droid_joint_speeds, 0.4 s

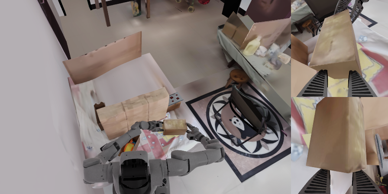R joints -14 -73 -100 -56 -4 33 -28, 484 -480 95, 76 29 -58, 62 -3 79, 61. L joints 20 1 58 -59 20 14 -35, 501 -254 98, 24 -66 -72, -94 4 -35, 58. Camera -174 -43 1602, 57 -3 -82, -7 -100 -1

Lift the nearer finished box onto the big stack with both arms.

[0.01, -0.02, 0.00, -0.08, 0.00, -0.05, 0.01, 0.49, -0.01, -0.04, 0.00, 0.04, 0.00, 0.00, 0.01, 0.50]
